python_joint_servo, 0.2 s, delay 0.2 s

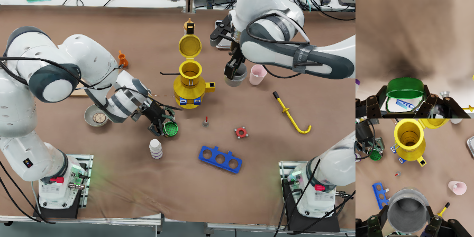R joints 36 -17 13 -123 2 106 -8, 300 -171 364, 0 -2 -100, 83 -56 1, 70. L joints -47 22 -6 -139 -92 141 -28, 208 67 27, -35 -60 -72, 86 -50 1, 68. Camera -285 17 1158, 44 2 -90, 3 -100 -1
right.servo_j([0.628, -0.299, 0.219, -2.150, 0.040, 1.854, -0.146])
right.gripper.move(0.070)
left.servo_j([-0.816, 0.388, -0.099, -2.418, -1.613, 2.454, -0.481])
left.gripper.move(0.068)

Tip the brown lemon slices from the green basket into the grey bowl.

right.gripper.move(0.030)
left.servo_j([-0.808, 0.433, -0.099, -2.398, -1.657, 2.440, -0.403])
left.gripper.move(0.053)
